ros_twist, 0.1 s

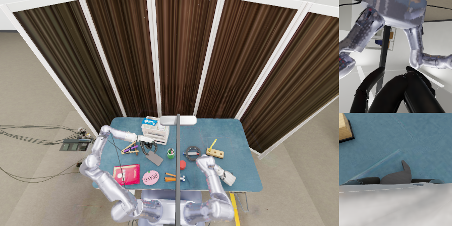R 276 -461 42, 54 -41 -74, -59 -81 1, 48, tips -16 92 121, -32 127 144, -31 74 86, -43 74 67, -58 71 57. L 294 144 407, -87 -45 -18, 48 -86 -17, 32, tips 20 95 119, 44 118 142, 34 77 77, 47 83 63, 62 81 51. Camera -63 18 1289, 62 2 -79, 3 -100 0

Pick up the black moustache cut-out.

right_twist: {linear: {x: -0.003, y: -0.001, z: 0.138}, angular: {x: 0.00, y: 0.00, z: 0.00}}
right_gripper: {position: 0.000}
right_thumb: {thumb_x: 0.000, thumb_y: 0.000, thumb_z: 0.000}
right_index: {index_x: 0.000, index_y: 0.000, index_z: 0.000}
right_middle: {middle_x: 0.000, middle_y: 0.000, middle_z: 0.000}
right_ring: {ring_x: 0.000, ring_y: 0.000, ring_z: 0.000}
right_little: {little_x: 0.000, little_y: 0.000, little_z: 0.000}
left_twist: {linear: {x: 0.000, y: 0.000, z: 0.000}, angular: {x: 0.00, y: 0.00, z: 0.00}}
left_gripper: {position: 0.036}
left_thumb: {thumb_x: 0.000, thumb_y: 0.000, thumb_z: 0.000}
left_index: {index_x: 0.000, index_y: 0.000, index_z: 0.000}
left_middle: {middle_x: 0.000, middle_y: 0.000, middle_z: 0.000}
left_ring: {ring_x: 0.000, ring_y: 0.000, ring_z: 0.000}
left_little: {little_x: 0.000, little_y: 0.000, little_z: 0.000}
